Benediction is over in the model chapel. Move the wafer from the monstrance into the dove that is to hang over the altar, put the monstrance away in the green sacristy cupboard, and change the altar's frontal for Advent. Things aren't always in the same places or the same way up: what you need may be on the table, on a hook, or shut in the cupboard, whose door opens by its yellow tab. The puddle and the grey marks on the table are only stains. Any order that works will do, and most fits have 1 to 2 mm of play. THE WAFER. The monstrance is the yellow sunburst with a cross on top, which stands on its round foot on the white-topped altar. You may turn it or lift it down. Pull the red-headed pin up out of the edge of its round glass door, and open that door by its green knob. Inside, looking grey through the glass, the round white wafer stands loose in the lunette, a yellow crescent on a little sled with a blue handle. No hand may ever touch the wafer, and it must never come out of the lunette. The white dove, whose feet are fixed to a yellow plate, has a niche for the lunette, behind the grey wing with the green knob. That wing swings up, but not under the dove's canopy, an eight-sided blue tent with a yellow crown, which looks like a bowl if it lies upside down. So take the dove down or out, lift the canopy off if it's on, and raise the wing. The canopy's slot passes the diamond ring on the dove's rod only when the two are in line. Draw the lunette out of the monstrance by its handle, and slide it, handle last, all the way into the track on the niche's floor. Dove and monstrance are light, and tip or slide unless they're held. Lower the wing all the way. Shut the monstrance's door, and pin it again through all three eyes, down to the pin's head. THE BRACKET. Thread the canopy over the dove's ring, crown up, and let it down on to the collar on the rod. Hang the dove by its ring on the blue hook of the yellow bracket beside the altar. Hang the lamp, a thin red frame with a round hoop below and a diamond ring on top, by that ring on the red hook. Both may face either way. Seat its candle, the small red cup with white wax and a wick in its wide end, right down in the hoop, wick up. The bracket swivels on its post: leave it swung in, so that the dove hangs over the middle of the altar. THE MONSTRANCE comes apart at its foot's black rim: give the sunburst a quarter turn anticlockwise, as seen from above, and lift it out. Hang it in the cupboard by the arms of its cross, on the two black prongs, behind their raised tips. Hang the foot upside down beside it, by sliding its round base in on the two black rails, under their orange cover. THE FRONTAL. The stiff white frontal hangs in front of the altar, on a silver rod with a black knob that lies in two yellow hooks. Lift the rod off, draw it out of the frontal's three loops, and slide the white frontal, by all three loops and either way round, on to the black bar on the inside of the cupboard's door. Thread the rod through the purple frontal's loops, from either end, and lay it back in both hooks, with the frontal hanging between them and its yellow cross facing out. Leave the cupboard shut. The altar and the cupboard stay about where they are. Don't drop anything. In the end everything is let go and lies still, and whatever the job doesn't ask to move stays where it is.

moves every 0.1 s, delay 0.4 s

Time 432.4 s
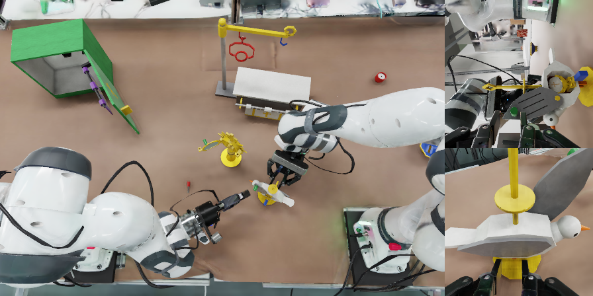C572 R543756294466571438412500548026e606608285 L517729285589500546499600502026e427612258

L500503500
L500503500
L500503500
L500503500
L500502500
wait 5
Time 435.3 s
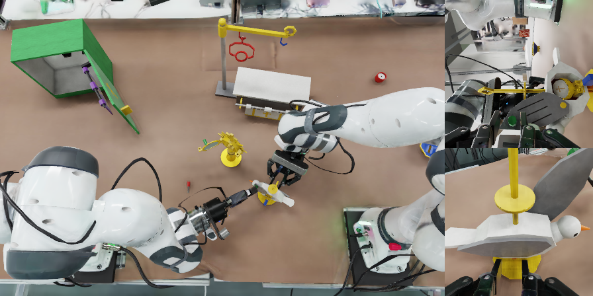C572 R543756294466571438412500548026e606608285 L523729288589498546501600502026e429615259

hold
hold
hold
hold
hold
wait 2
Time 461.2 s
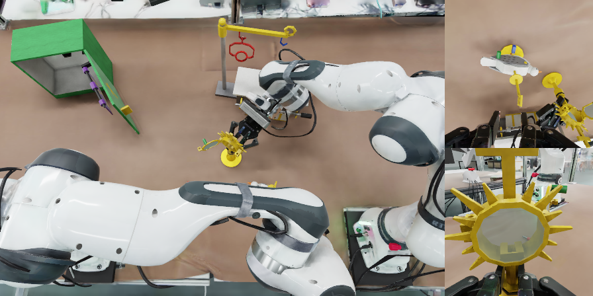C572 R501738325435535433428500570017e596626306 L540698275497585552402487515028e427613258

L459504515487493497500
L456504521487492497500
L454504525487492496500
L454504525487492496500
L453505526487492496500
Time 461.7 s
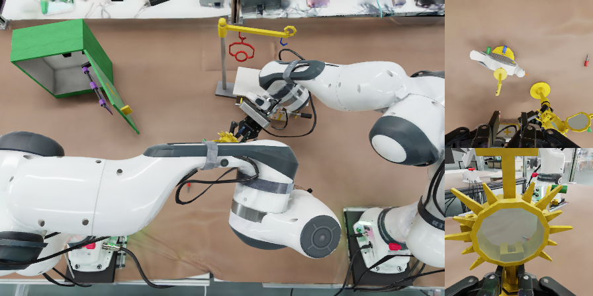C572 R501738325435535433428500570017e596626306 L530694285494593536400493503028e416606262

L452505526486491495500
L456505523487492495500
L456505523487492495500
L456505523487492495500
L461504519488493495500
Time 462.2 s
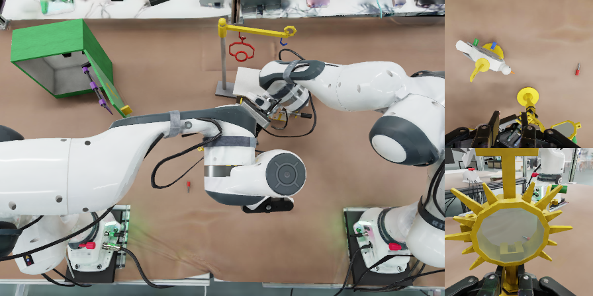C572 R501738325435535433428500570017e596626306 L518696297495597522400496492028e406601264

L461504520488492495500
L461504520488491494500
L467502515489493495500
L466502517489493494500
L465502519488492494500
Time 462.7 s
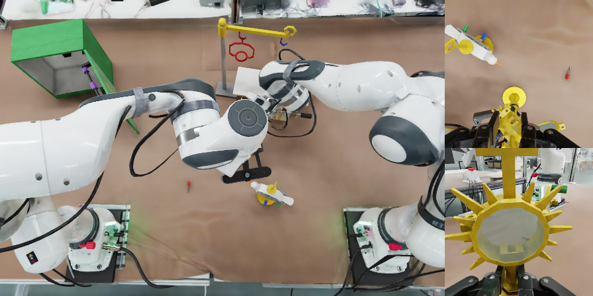C572 R501738325435535433428500570017e596626306 L505699308497600507402499481028e398598264

L471502513490494494500
L469502516490493494500
L467503516489492494500
L474501510491494494500
L472502512490494494500
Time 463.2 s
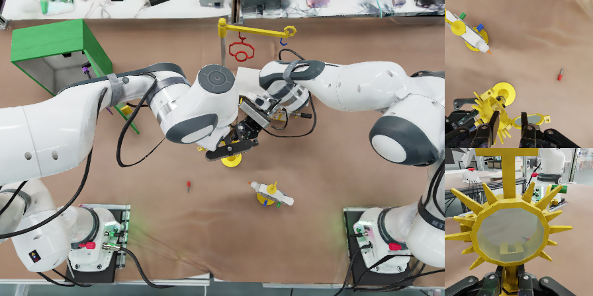C572 R501738325435535433428500570017e596626306 L494701318501600495404499471028e393597265

L473501510490494494500
L477500506491495495500
L479505503491495495500
L484508498492496496500
L487510494493497496500
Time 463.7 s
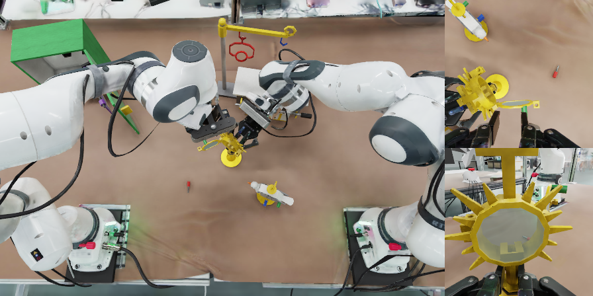C572 R501738325435535433428500570017e596626306 L484703327505599486407500462028e391597267

L492512492494498497500
L497511491496499497500
L500511492497500497500
L502511492497500496500
L503511492497500496500
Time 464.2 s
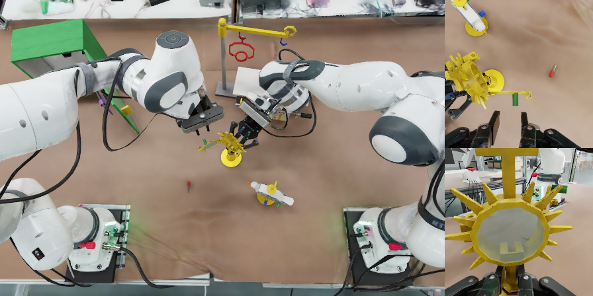C572 R501738325435535433428500570017e596626306 L478706331509598480410499457028e390597268

L503511492498500496500
L503509492498500497500
L503506492498500497500
L504503492498500497500
L504502493498500496500
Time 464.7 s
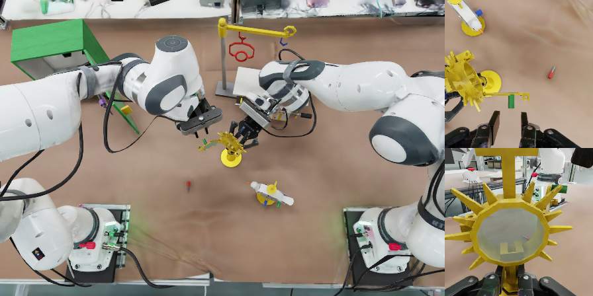C572 R501738325435535433428500570017e596626306 L477710331509597479410498456028e390597269

L503501493498500496500
L503501493498500496500
L503501493498500497500
L503501493498500497500
L503501493498500497500
L503501493498500497500
L503501493498500497500
L502501494498500497500
L500501496
L499500498
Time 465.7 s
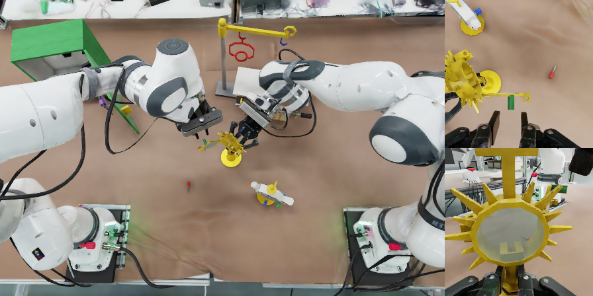C572 R501738325435535433428500570017e596626306 L478711330509597479410499456028e391597269

L498499499
L498498500
L498498500
L498498500
L498498500
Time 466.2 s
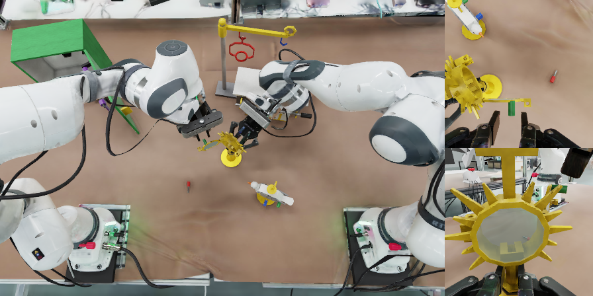C572 R501738324435535433428500570017e596626306 L478712329511597477410500457028e391597269

L498498500
L498498500
L499498499
L499498498
L499498498
L499498498
L499498498
L499498499
L500503497
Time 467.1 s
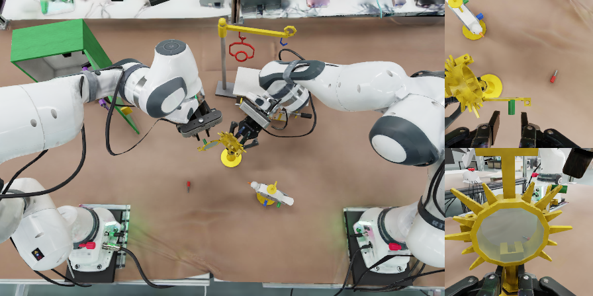C572 R501738324435535433428500570017e596626306 L478712329511597476410500456028e391597269

L501508496
L502513495
L502514496
L502513497
L503512498
L504512499500499501500
L504513499
L505513499
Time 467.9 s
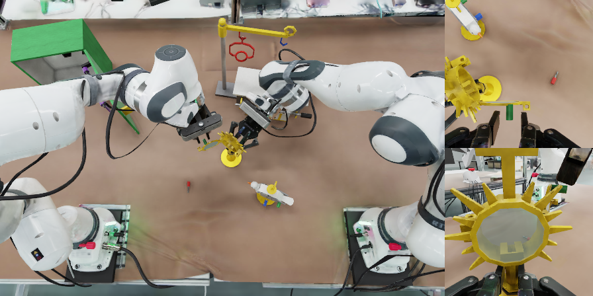C572 R501738324435535433428500570017e596626306 L478714327512597477410501456028e391597269

L505511500
L505508501
L504506502
L504505502
L504505502
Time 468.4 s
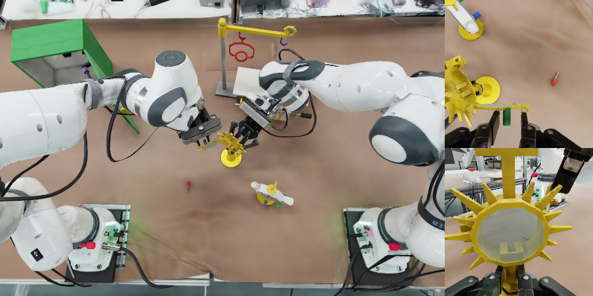C572 R501738324435535433428500570017e596626306 L478717326512597477410501456028e391597269

L504505502
L504505502
L504505502
L504503502
L504501502
L504499502
L504497502
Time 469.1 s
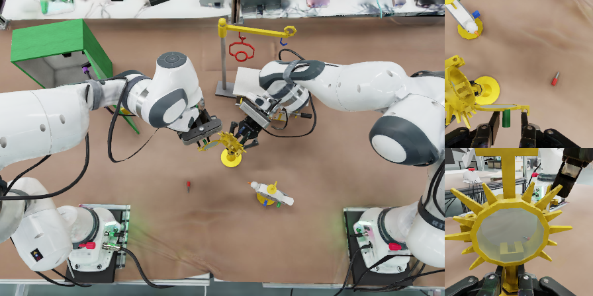C572 R501738324435535433428500570017e596626306 L478719326512597477410501456028e392597269

L504496502
L503497501
L502498501
hold
hold
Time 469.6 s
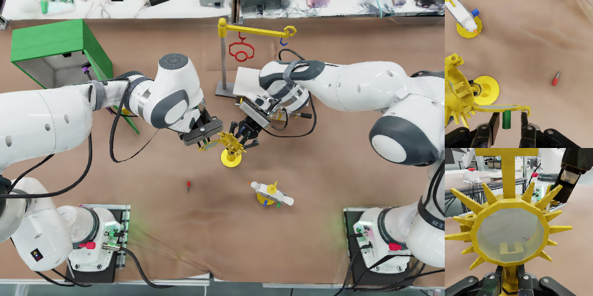C572 R501738324435535433428500570017e596626306 L479720326512597477410500456028e393598270

L498500500
L498500500
L498500500
L498500500
L498499499
L498499499
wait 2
L499499499499500500472
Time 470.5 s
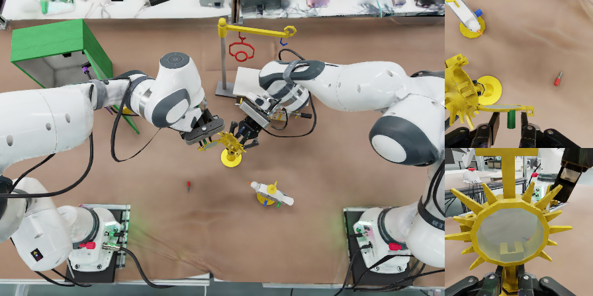C572 R501738324435535433428500570017e596626306 L480719327512597478411501455028e393598270

L499499499500500500472
L500500500500500500473
L500500499500501500489
L500500499500501500490
L500500499500501500490
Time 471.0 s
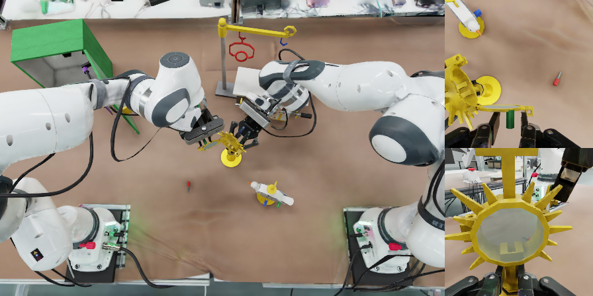C572 R501738324435535433428500570017e596626306 L479719326512597477411500455027e393598270

L499500499500501500490
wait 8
L500500496500492500490
L501499492500484500490
L503499488500477500490
L503499486501473499490
L504499484501471499490
R499500498 L504499484502470498490
R499500498 L505499484502469498490
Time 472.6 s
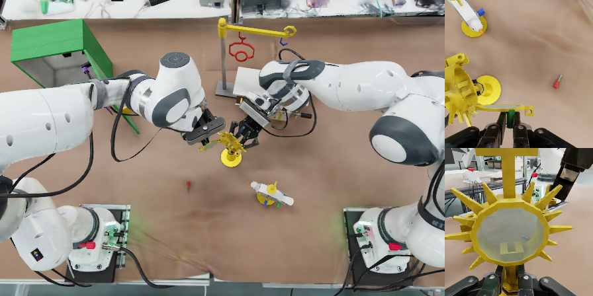C572 R501738325435535433428500570017e597626306 L480719326512597477412499452010e393598270

R499500498 L506499484502469498490
R499500498 L507499485503470498490
R498500498 L507499486503470498490
R498500498 L508499486503470498490
R498500498 L508499487503471498490
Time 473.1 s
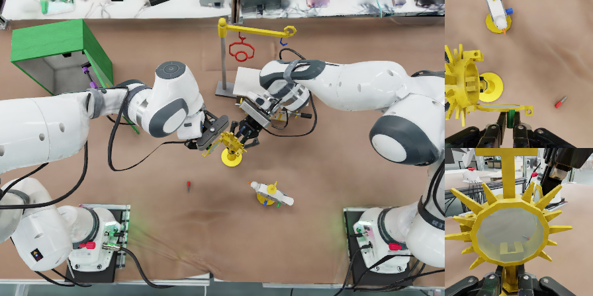C572 R501738325435535433428500570017e597626306 L482719322517597481435497424010e391597267

R498500498 L509499488503471498490
R498499499 L509498489503472498490
R498499500 L509498491503472498490
R498499500 L509498492504472499490
R498499500 L510498493504472499490
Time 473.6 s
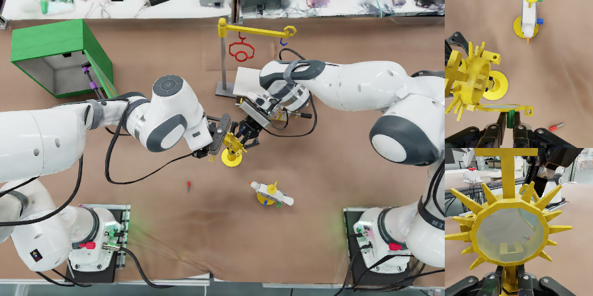C572 R501739325435535433428501570017e597626306 L486719318522597489467497406010e389596264

R498499500 L510498494504472499490
R498499501 L510498496503472498490
R498499502 L511498497503472498490
R499499503 L512499500503472498490
R500500504 L512499502503472498490
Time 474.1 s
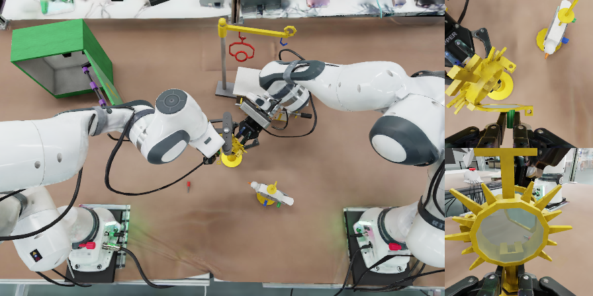C572 R501739324435535432428501569017e597626306 L490719316524597498502497400010e389596262

R500500505 L513500504503472498490
R501500506 L514500505503472499490
R501500506 L515500507502471499490
R502501506 L515500508502471499490
R502501506 L512500507501480499490
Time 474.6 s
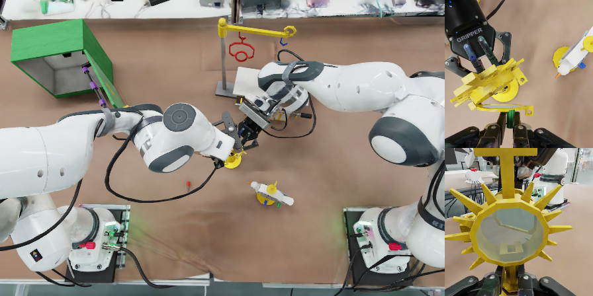C572 R500738323436535432427501569017e596626305 L493719314523597506533499406010e389596261

R502501506 L511500507501482499490
R502501506 L510500507501482499490
R501501505 L510500506501482500490
R501501504 L510500506501481500490
R501501504 L510500507501480500490
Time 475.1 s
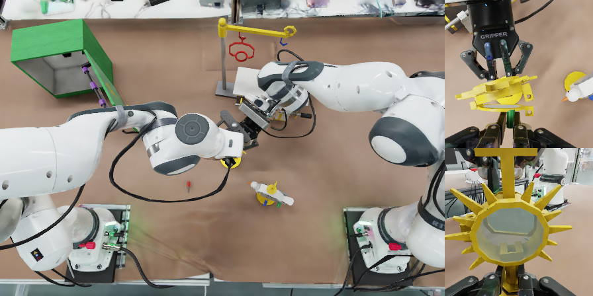C572 R500738323436535432427500569017e596626305 L498719316519597516564500423010e393597263

R501501504 L510500506501481500490
R501501503 L507500504501487500490
R500501503 L505500502501492500490
R500501502 L504500500501496500490
L503500500501497499490
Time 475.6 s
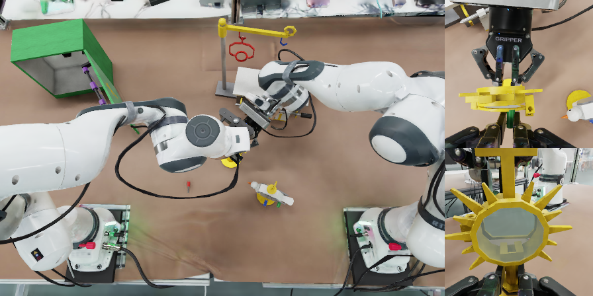C572 R500738324436535432428501569017e596626305 L501719318515597520579500439010e395598265

L503500499501497499490
L503500499501497499490
L503500499501497499490
L503500499501497499490
L503500499
L503500499
L503500499
L503500499
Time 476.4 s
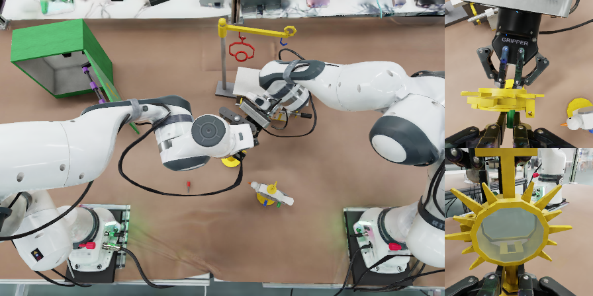C572 R501738324435535432428501569017e597626306 L501719319513597521583500444010e397598266

L503500499
L503500499
L503500499
L503500499
L503500499
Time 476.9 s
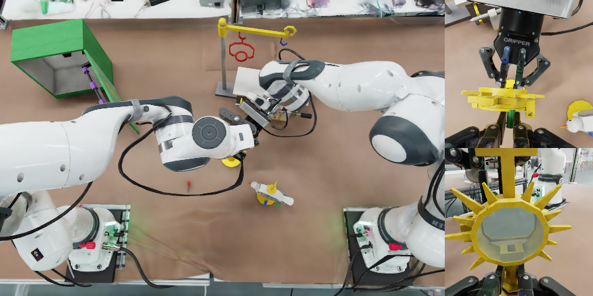C572 R501738324435535432428501569017e597626306 L501719319513597522584501446010e397598266

L503500499
L502499499
L502499500
L502499500
L502499500500501500516
L502499500500501500516
L502499500500501500516
L501499500500501500507
R501499496
R501499496
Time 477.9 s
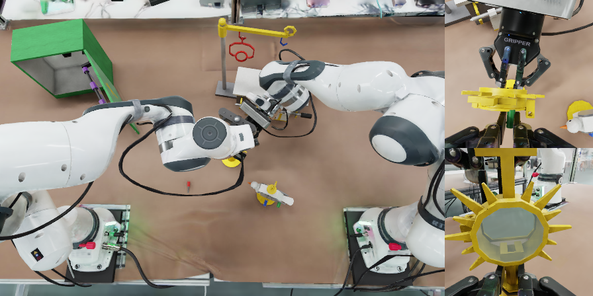C572 R501739324435535433428501570017e597626306 L502719319513597522585501447010e397598266

R501499496
R501499496
R501499496
R501499496
R501499497
R501499497 L498491500
R501499497 L497482499
R501499498 L496474498
L493467497
L492471496
L491478495
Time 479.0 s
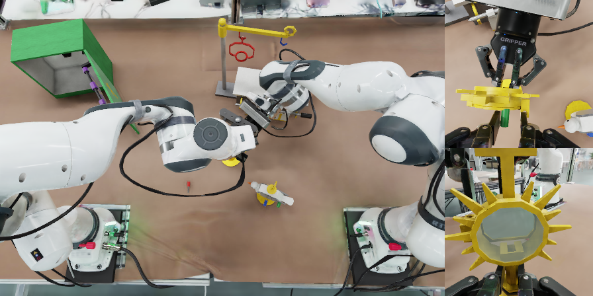C572 R500739325434535433429500570017e597626306 L502719318514597522584500446026e397598266

L489488496
R502501500 L488496496
R502501500 L488499497
L488499497
L488499497
